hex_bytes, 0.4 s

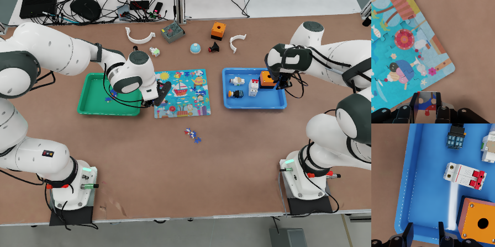R 433 924 622, 0 100 0, -18 0 98, 36. L -179 997 569, -1 100 3, -48 2 -88, 26. Camera 1076, -1 91 41, 100 1 0

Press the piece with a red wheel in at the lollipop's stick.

800800800800800800985A546D592A7EF803EBCD45
